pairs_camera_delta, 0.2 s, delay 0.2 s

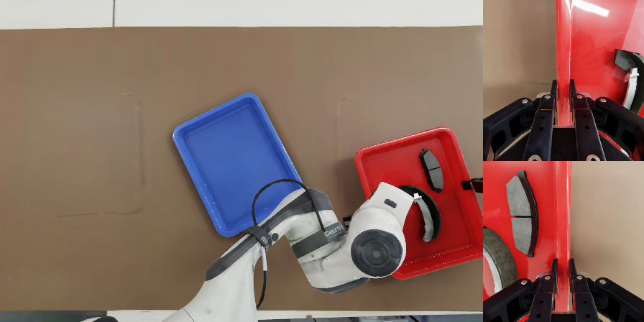R 564 58 767, -31 18 93, 91 -22 35, 15. L 324 124 766, 38 -2 92, 88 -28 -37, 16. Camera 865, -1 -11 -99

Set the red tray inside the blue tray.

R: position x=-141 y=-34 z=-3 rotation rx=-1.3 ry=-0.8 rz=-3.6 grip=-15 | L: position x=-138 y=-17 z=-6 rotation rx=-1.0 ry=+0.9 rz=-3.7 grip=-16
